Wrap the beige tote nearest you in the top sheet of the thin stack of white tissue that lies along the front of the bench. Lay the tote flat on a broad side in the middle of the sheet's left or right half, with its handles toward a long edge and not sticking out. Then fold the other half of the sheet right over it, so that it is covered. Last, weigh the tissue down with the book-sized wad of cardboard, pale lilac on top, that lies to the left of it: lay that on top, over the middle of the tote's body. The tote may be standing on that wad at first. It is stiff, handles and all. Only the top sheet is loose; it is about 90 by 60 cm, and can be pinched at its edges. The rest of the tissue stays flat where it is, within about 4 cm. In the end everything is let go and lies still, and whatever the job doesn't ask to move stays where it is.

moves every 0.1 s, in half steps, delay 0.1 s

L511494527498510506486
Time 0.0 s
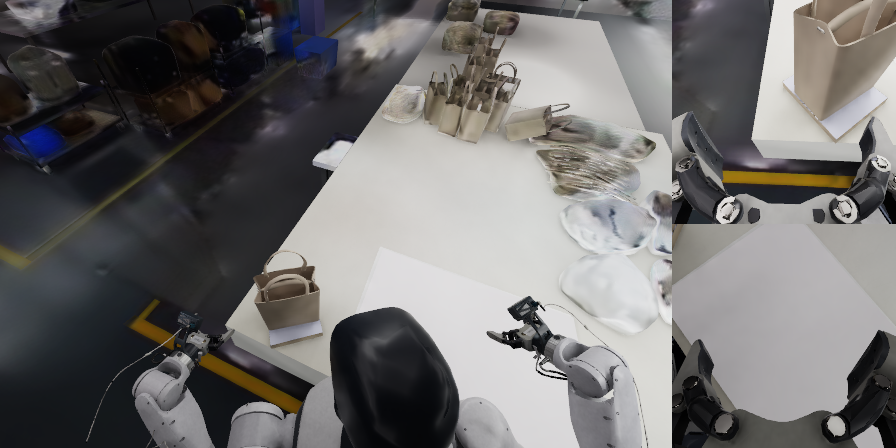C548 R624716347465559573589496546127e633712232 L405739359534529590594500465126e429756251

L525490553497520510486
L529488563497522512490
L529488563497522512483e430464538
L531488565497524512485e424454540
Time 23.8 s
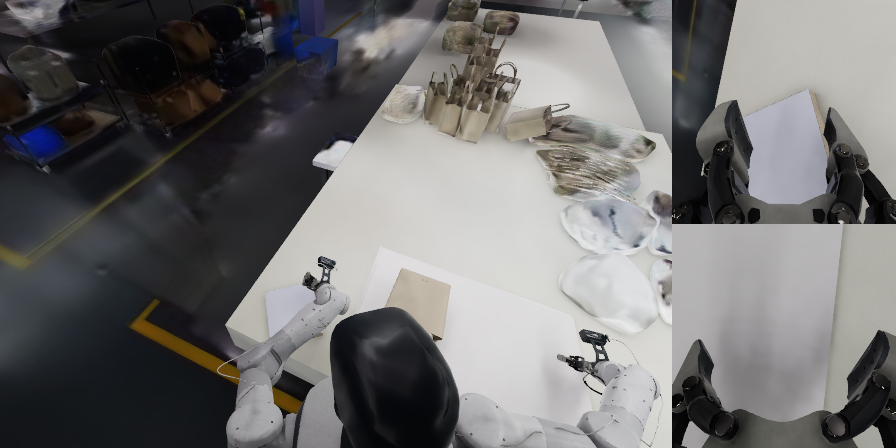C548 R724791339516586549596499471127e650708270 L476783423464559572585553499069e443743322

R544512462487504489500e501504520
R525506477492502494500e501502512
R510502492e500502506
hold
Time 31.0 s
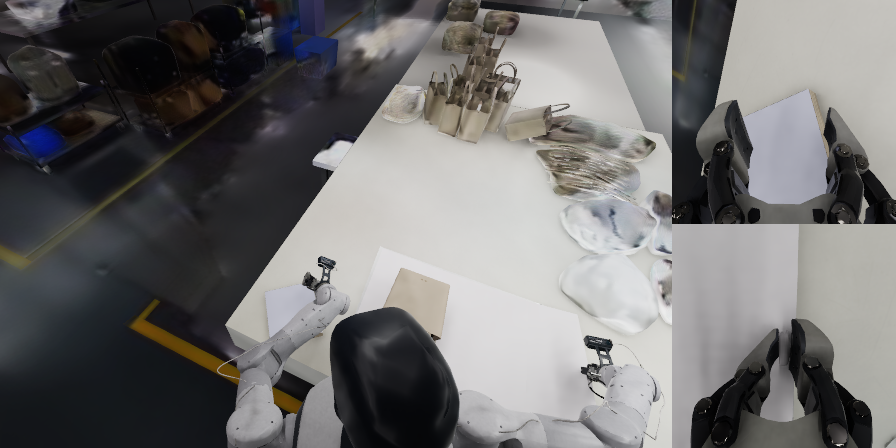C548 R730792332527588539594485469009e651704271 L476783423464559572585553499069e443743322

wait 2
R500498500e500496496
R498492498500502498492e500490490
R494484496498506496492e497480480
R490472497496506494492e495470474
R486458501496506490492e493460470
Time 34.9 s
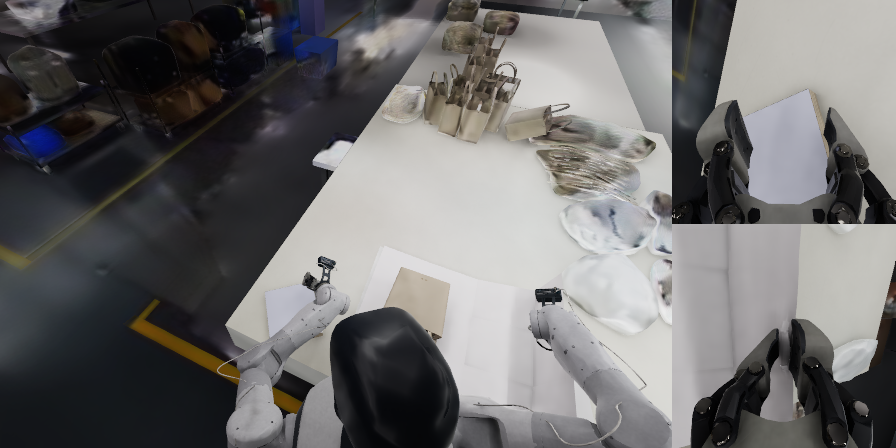C548 R686740350562574526578444472008e631656265 L476783423464559572585553499069e443743322

R439484529509500520492e474474507
R431482531511500521492e472472507
R424480538511500523492e468470510
R416478542513498525492e467470514
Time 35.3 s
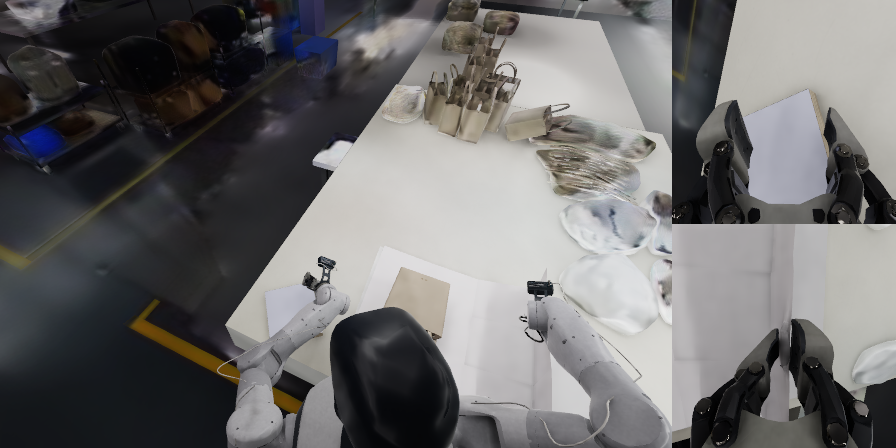C548 R672738355549582530586461467008e626651267 L476783423464559572585553499069e443743322

R408476547513498527492e465470514
R402474549513498527492e463470516
R396474551515498527492e461470518
R392474551515498527492e459472518
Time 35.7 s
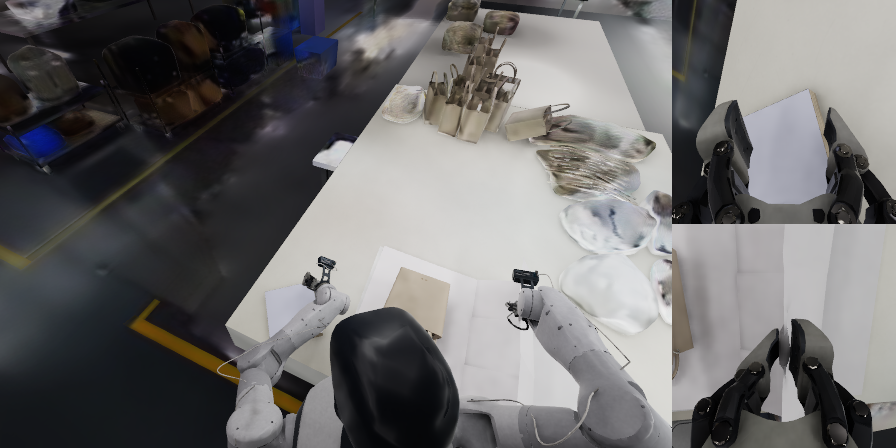C548 R652734364530587538592484465008e619645270 L476783423464559572585553499069e443743322

R388472552513498527492e459474520
R388472552513498525492e459476520
R388472550513498525492e459478520
R390474546513498525492e459480520
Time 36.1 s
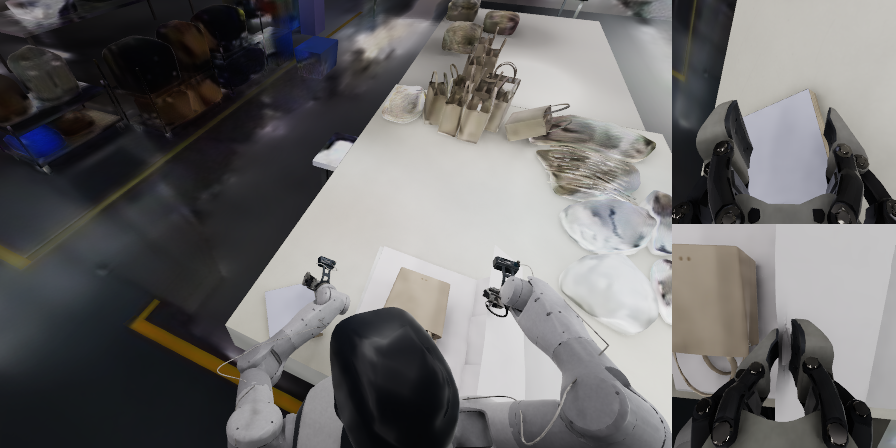C548 R629729374511588547593508464008e611640274 L476783423464559572585553499069e443743322

R396476541511500523492e461482518
R402480537509500524492e463484520
R408482535509500522492e465486518
R417486528507500520492e469488516
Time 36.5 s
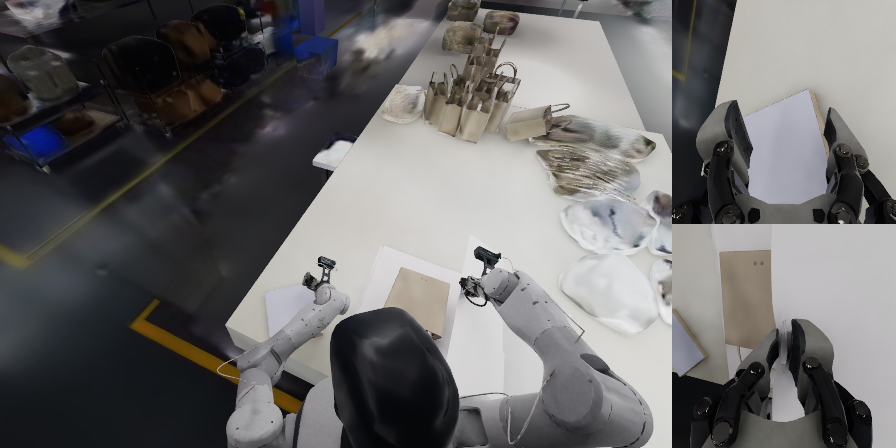C548 R608724382495584554589529465009e604636277 L476783423464559572585553499069e443743322

R427490522507500518492e471492513
R441490519507502514492e475492511
R453492514504502510492e480494509
R465494512502500506492e486496509
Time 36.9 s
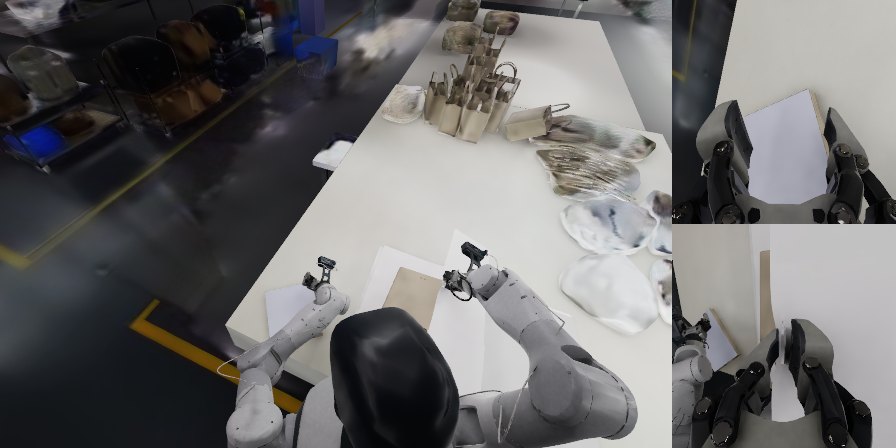C548 R594722387485580558584541465008e599635280 L476783423464559572585553499069e443743322

R478496507e490498506
R492498504e494498502
hold
hold
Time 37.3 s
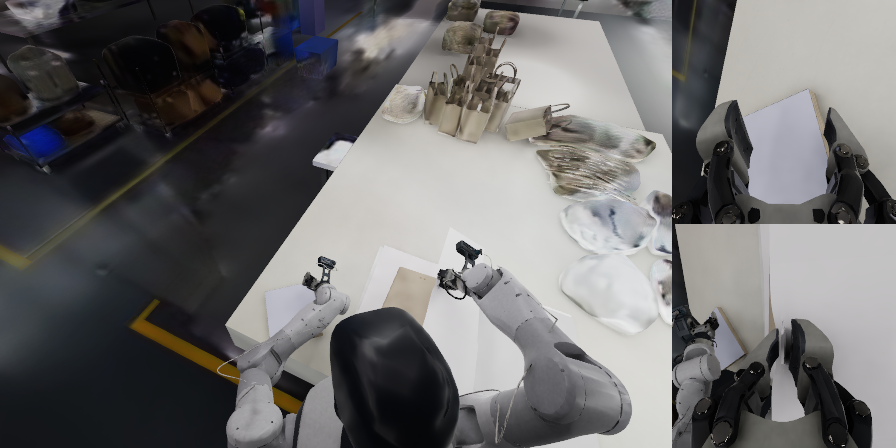C548 R590722388483579558583543465008e597634281 L476783423464559572585553499069e443743322

hold
hold
hold
hold
hold
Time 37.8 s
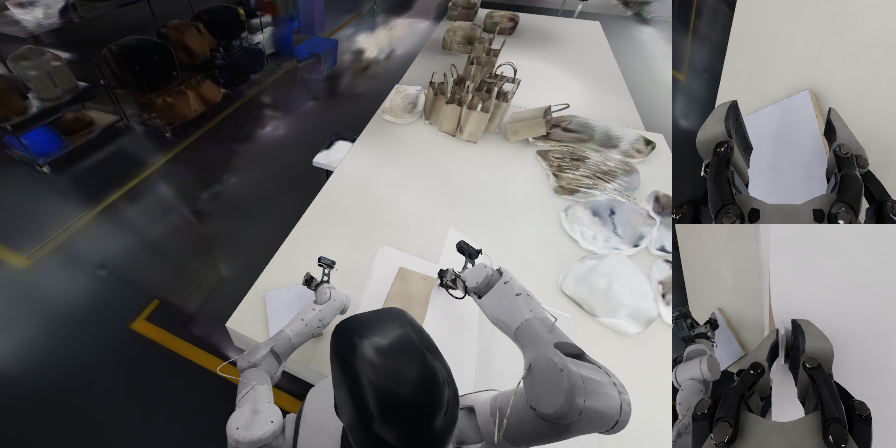C548 R590722388483579558583543465008e597634281 L476783423464559572585553499069e443743322

hold
R494508504e504502508
R479532515498498498492e514506531
R459564526494496494492e523514565
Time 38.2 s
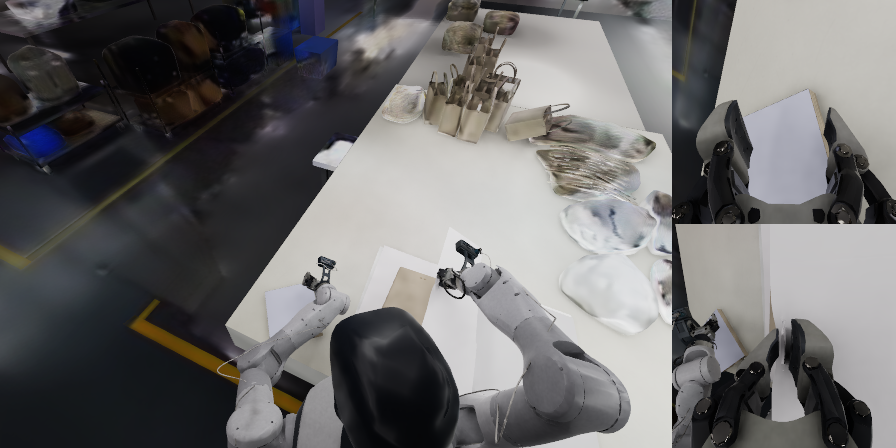C548 R589723389484579559584543466008e598635283 L476783423464559572585553499069e443743322

R438592535490494493492e531524595
R422610538492494492493e536540612
R412616532494492492492e540556620
R407614525494494494492e542572620
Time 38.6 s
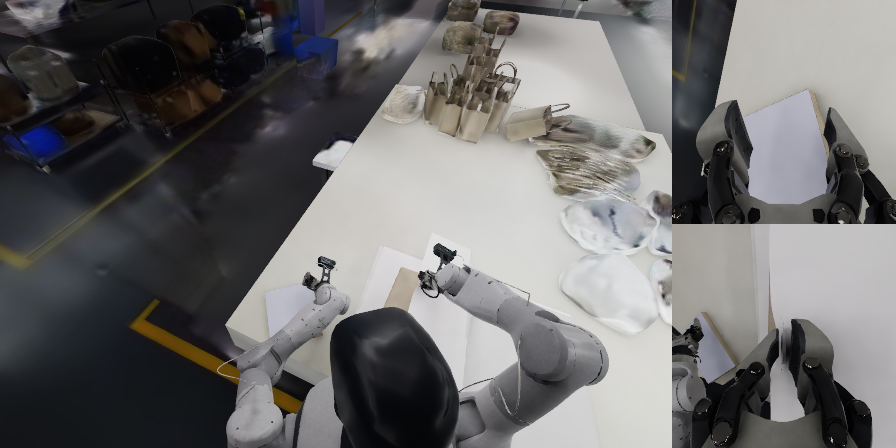C548 R578741396488582555587536466008e604641301 L476783423464559572585553499069e443743322

R411604518498496496492e542586612
R422592512500498498492e541592598
R438576507500502500492e538592578
R456558504500504500493e531584559
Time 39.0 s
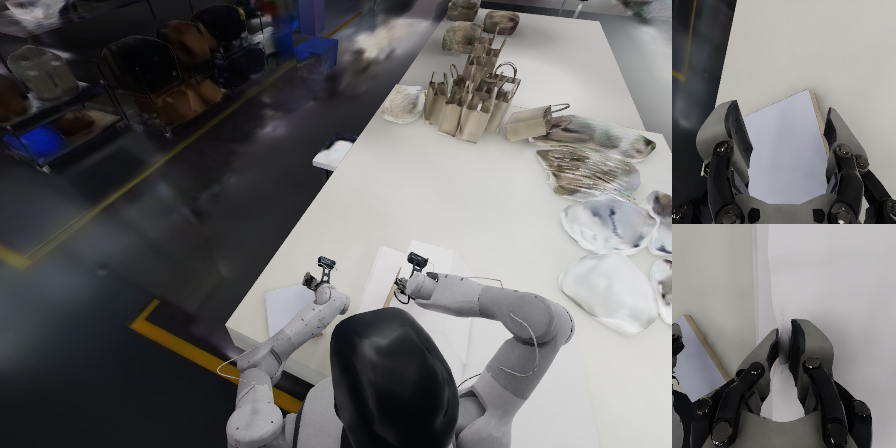C548 R563759402492582556589532466008e611656321 L476783423464559572585553499069e443743322

R472544501500504502493e524566539
R486528497e515542521
R496516496e506518510
R500508494
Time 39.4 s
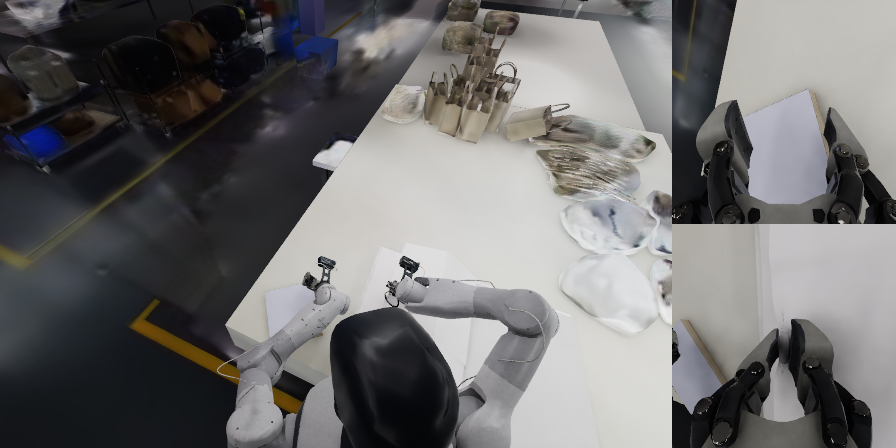C548 R558765403492581558588533465008e616667328 L476783423464559572585553499069e443743322

R502506494
R502506494
R502506494
R500506494
R500504494
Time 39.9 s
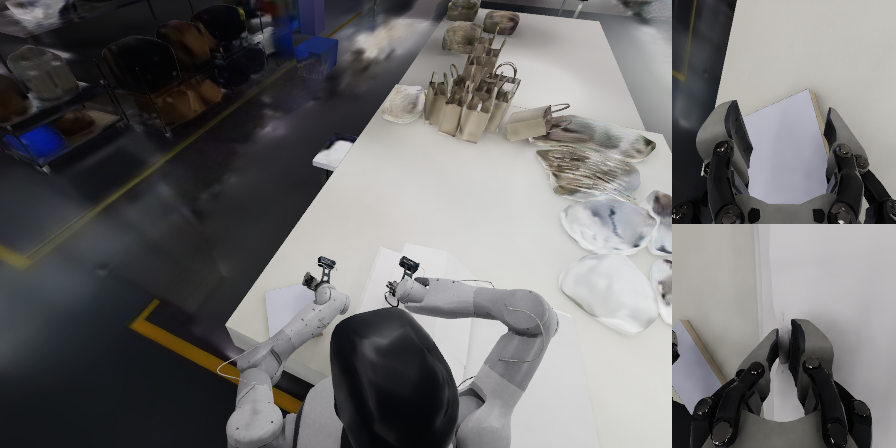C548 R558766403492582557588533465008e616668328 L476783423464559572585553499069e443743322

R500502496
hold
hold
hold
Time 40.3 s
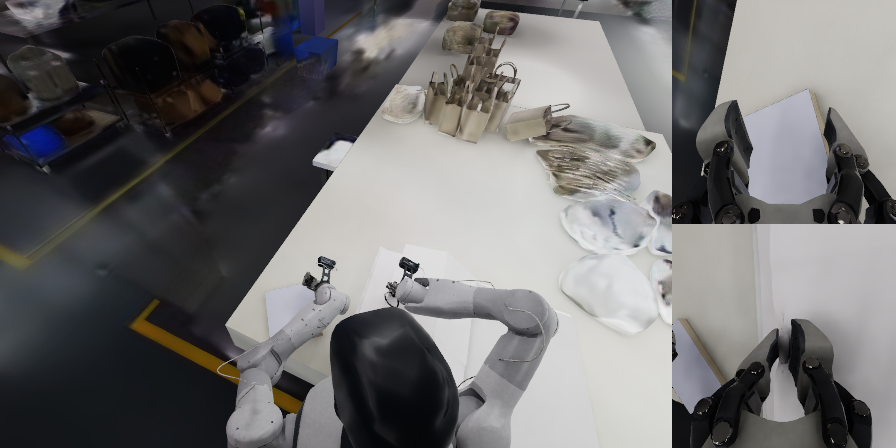C548 R558766402492582557588533465008e616668329 L476783423464559572585553499069e443743322

hold
R500500500500502498533
R500500502500502498533
R498496506502500500525
R500494506504500500507
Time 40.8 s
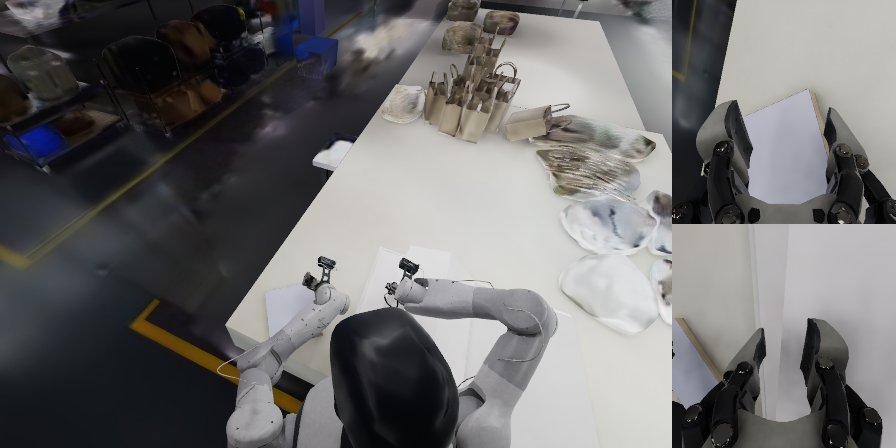C548 R558767401493583556588532464036e615668329 L476783423464559572585553499069e443743322

R500496506
R500496504
hold
hold
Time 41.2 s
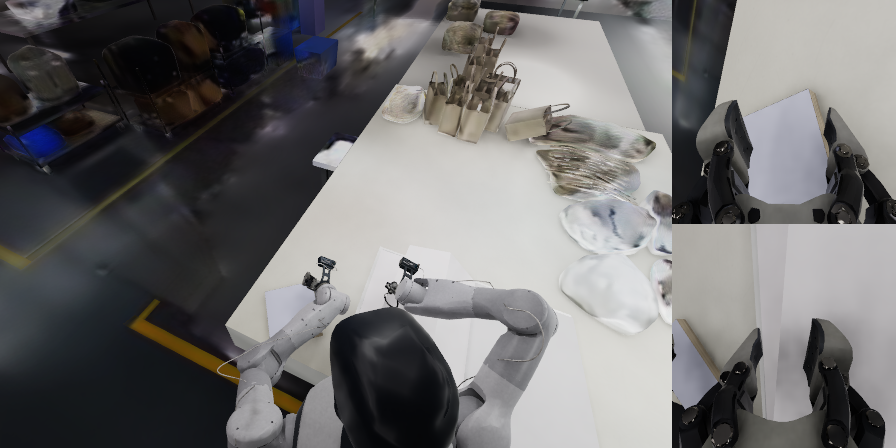C548 R558767402493582557588532464040e616668329 L476783423464559572585553499069e443743322

hold
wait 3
R502498502e500498498
R504490506502498500500e502494494
R510478509504498500500e505486486
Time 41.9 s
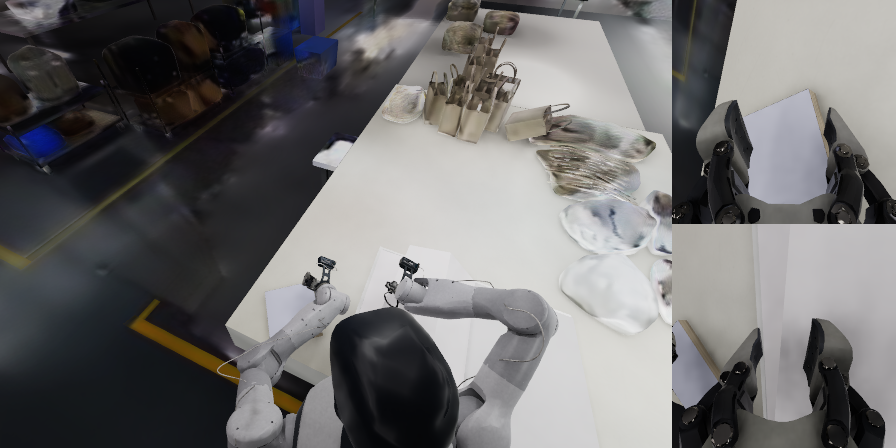C548 R559766403493582557588532465040e616667328 L476783423464559572585553499069e443743322

R517466517508498502500e507478478
R523454521510496502500e508472470
R531444520512496499500e512468461
R535432522514496501500e514466455
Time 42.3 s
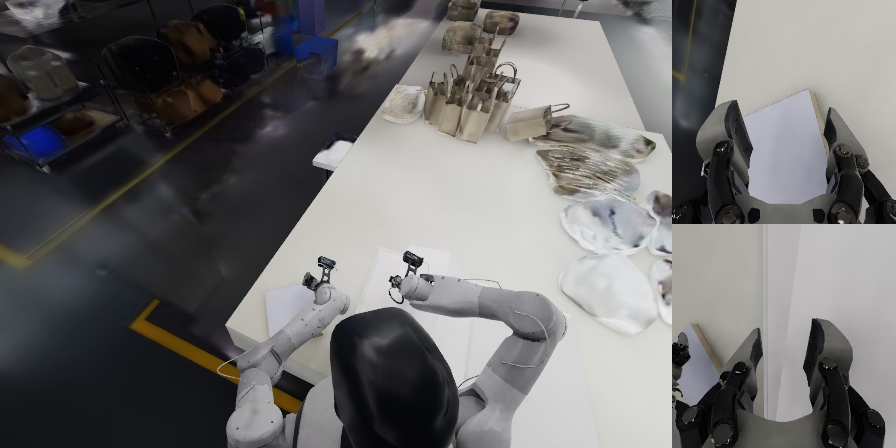C548 R562758406491578562588535469040e617663324 L476783423464559572585553499069e443743322

R539422520516494501500e515462445
R547414518518492499500e517460437
R551408513518492499500e517462429
R556402507518492499500e518466423
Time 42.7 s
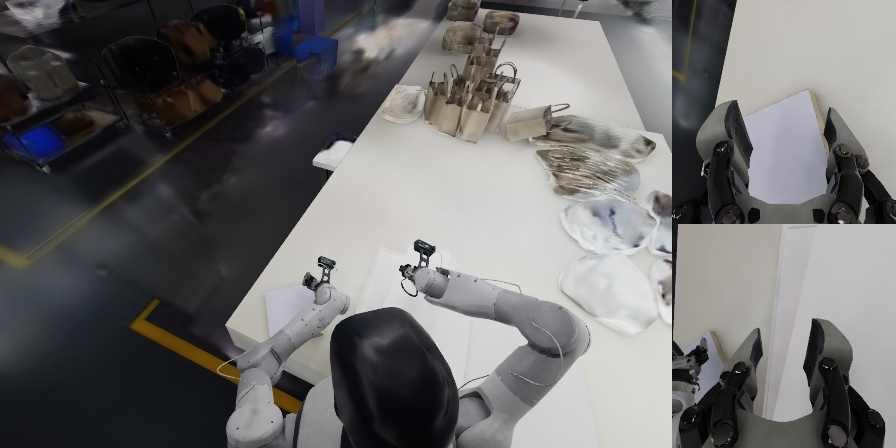C548 R569742411487570570590538478040e619656313 L476783423464559572585553499069e443743322

R560398499518490497500e520470415
R562398489518490497500e519474407
R563398477518490497500e519482401
R566402467516488495500e521490397
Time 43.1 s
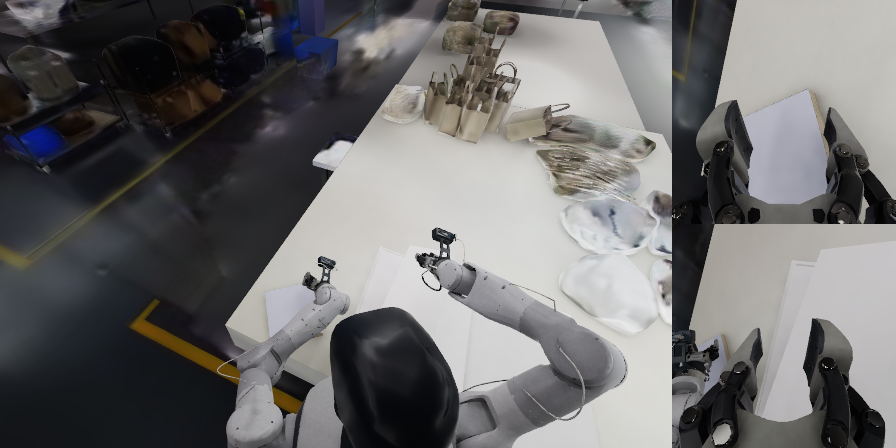C548 R580721410482561577592538491040e623650296 L476783423464559572585553499069e443743322

R568408457516488493500e521500393
R569416446514490493500e519510391
R567428435512488493500e519520391
R565438429512488493500e519532393
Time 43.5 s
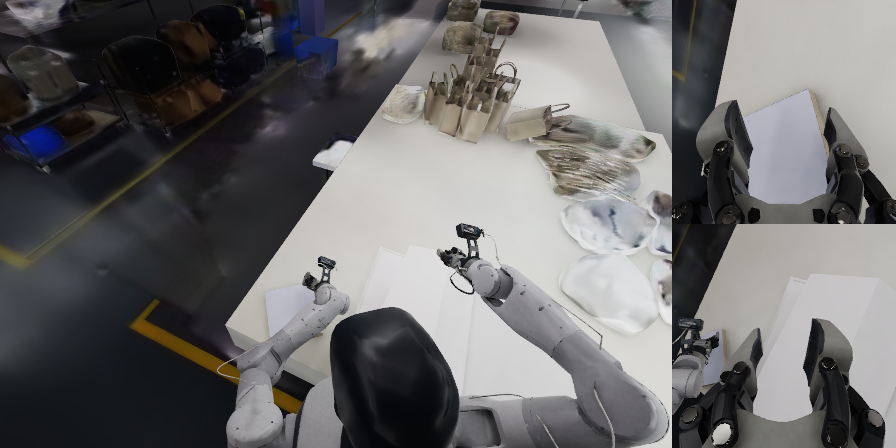C548 R593703401478554581594533504040e626650275 L476783423464559572585553499069e443743322

R562450423510488494500e517542397
R558464419508488494500e515552401
R556478417506488492500e515560407
R550490415506488492500e514568415
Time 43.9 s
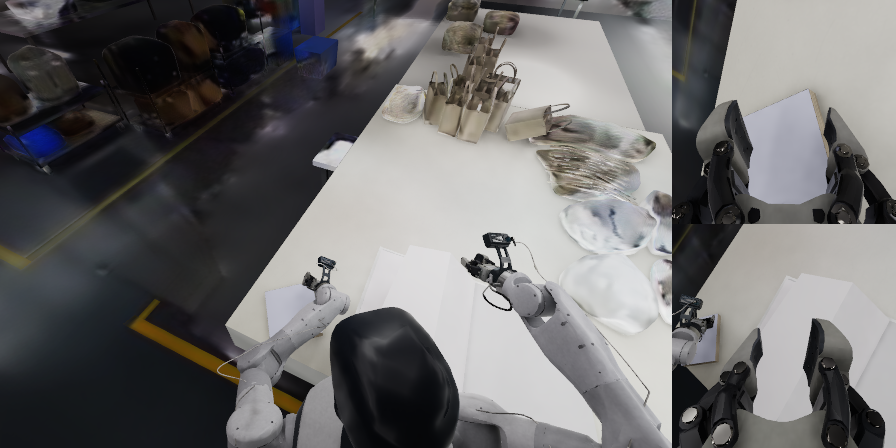C548 R606694386473551582595526515040e629658255 L476783423464559572585553499069e443743322

R544500418504486492500e512574423
R538512420504486492500e511580433
R534520426504486492500e509584441
R529530430502486490500e508586452
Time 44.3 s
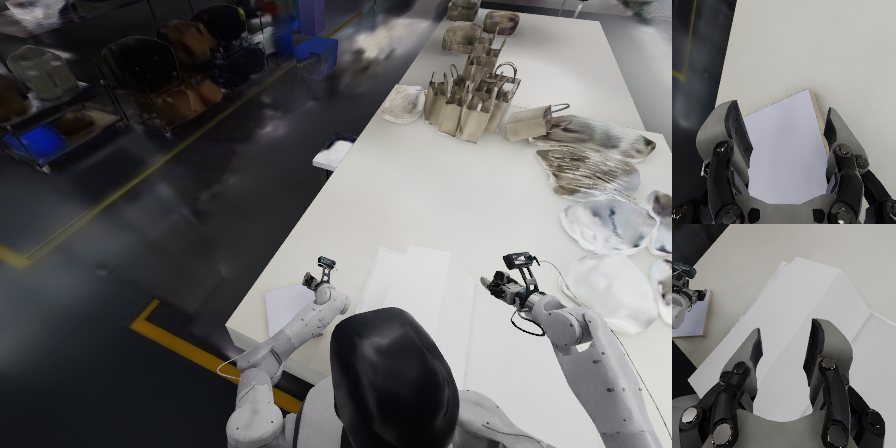C548 R615695369469551580595518525040e632673240 L476783423464559572585553499069e443743322

R523534439500488490500e508586462
R517538445502488490500e507584470
R514540451502486490500e505582478
R512540459500486490500e503576486
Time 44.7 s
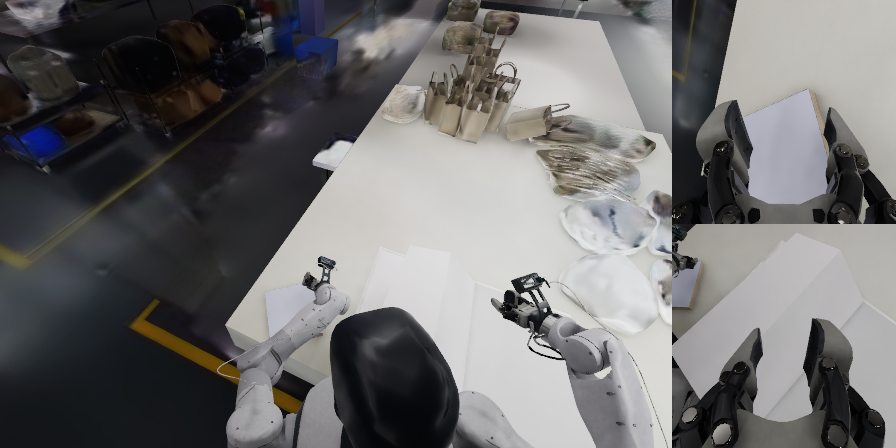C548 R620703357467554577594510534040e633689233 L476783423464559572585553499069e443743322

R510538467500488490500e504570494
R507536474502490490500e502566496
R503534480502490490500e502558500
R501530484500490490500e502550504
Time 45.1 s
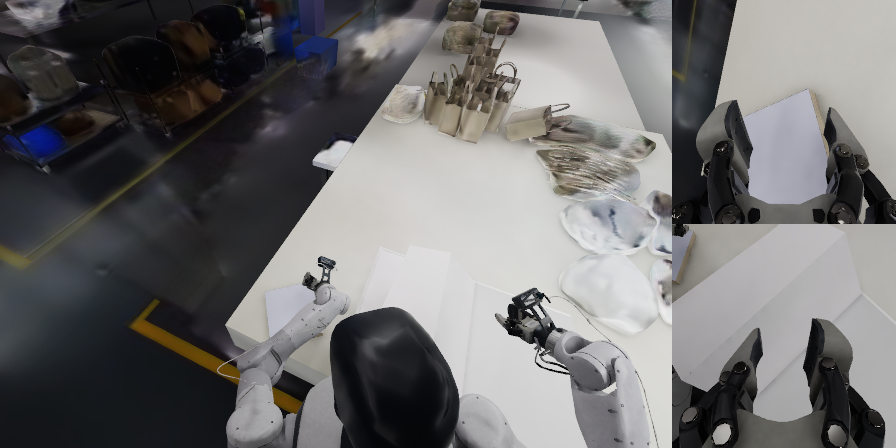C548 R623710350466557575591502541040e633702231 L476783423464559572585553499069e443743322

R501526488500492492500e502542506
R502520492500494494500e500534504
R500516494500496494500e500524504
R498510498e500514502
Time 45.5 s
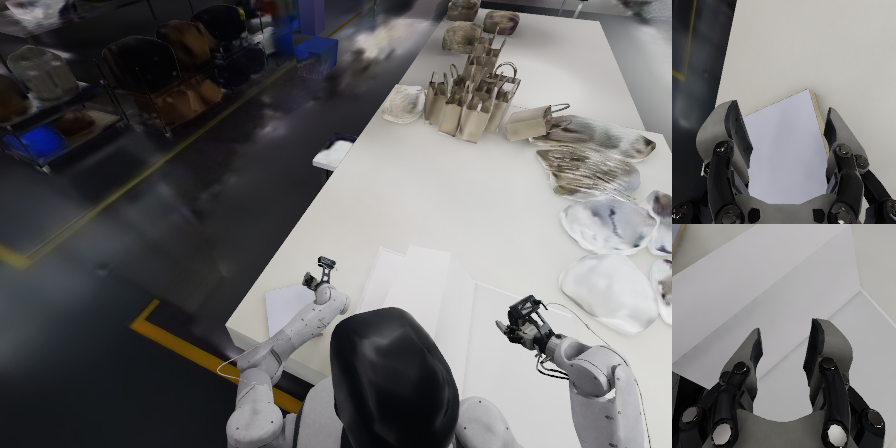C548 R624715347466559573590497544040e633710231 L476783423464559572585553499069e443743322

R496506498e500506502
R496504498
R496504500
R498502500
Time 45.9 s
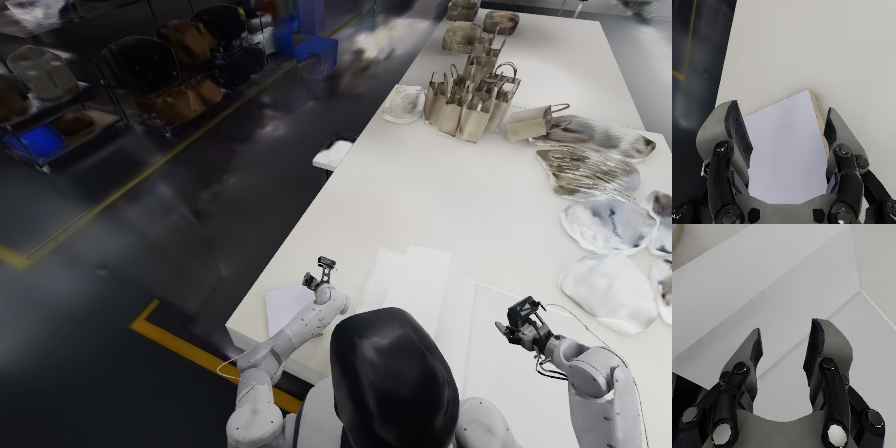C548 R624715347466559573589496545040e633712232 L476783423464559572585553499069e443743322

hold
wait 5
L498530500
L496560500
L494564494
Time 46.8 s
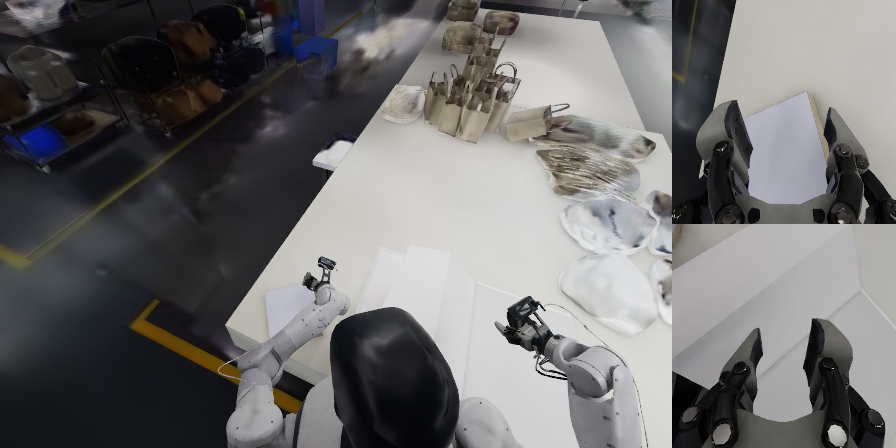C548 R624715347466559573589496545040e633712232 L476786424464559573585553499069e444743321

L496550494
L500540498
L494536492
L485528487
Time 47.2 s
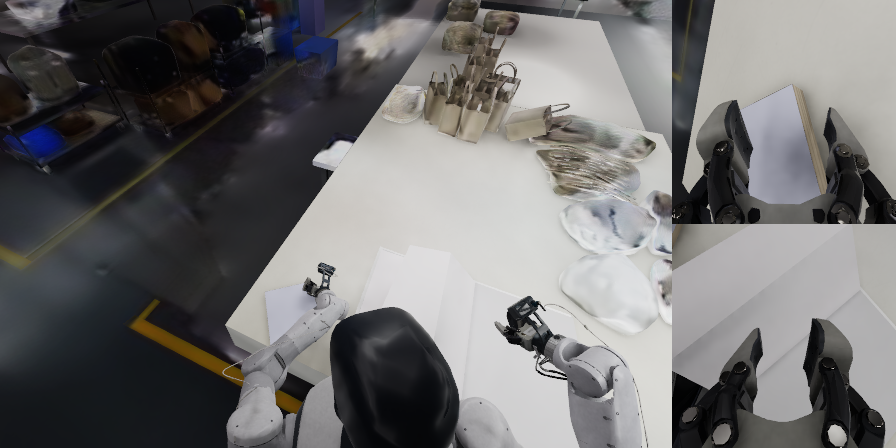C548 R624715347466559573589496545040e633712232 L475795423464559572585553499069e446746319

L475514479
L471506473e473516471
L458502464e460518462
L448504453
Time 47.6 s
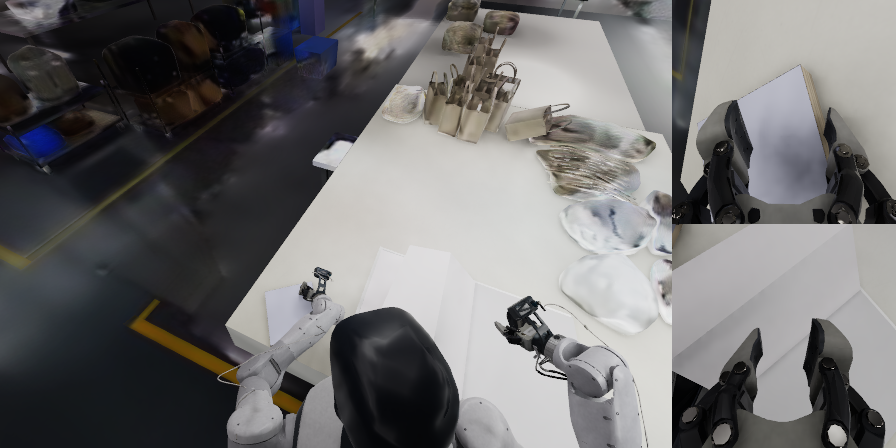C548 R624716347466559573589496545040e633712232 L470797419464559572584554499069e442748315

L460504468
L460504468
L452502458
L456506466
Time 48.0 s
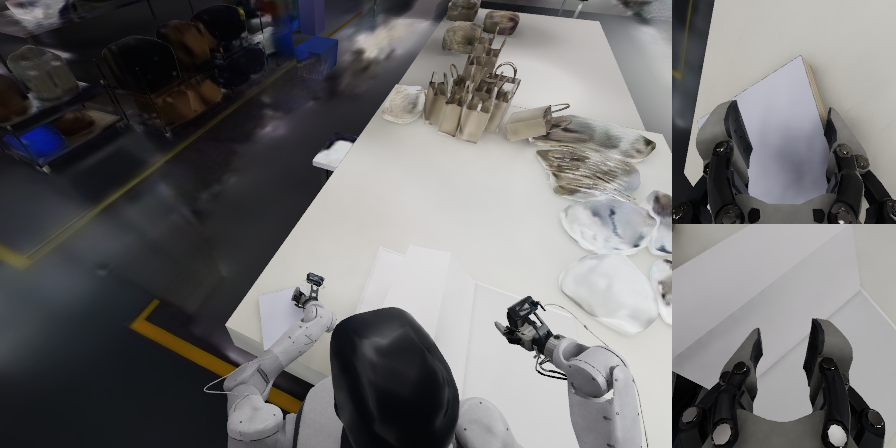C548 R624716347466559573589496545040e633712232 L463797412464559573585553498069e433750309

L465508472
L466506470e476508467
L475480481e485502481
L496458496
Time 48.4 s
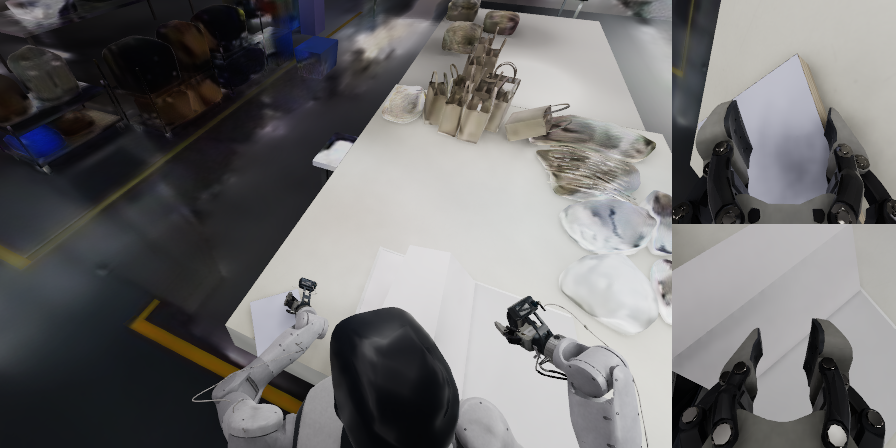C548 R624716347466559573589496545040e633712232 L456797407464559572585553498070e427750304

L508438510
L513432515
L506456510
L502482506
